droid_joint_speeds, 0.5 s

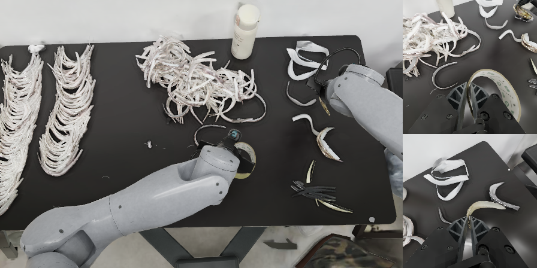R joints -14 -40 -14 -69 140 18 -42, 562 -354 79, 41 -13 -90, -49 -86 -11, 3. L joints 48 -69 -18 -102 -98 42 67, 403 -69 89, 45 -24 -86, -47 -88 -1, 6. Camera 165 22 925, 33 -2 -94, -6 -100 0

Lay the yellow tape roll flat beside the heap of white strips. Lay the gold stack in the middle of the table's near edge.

[0.02, 0.08, 0.00, -0.42, -0.02, -0.16, -0.16, 1.00, -0.08, 0.21, 0.00, -0.05, -0.08, -0.06, -0.07, 1.00]
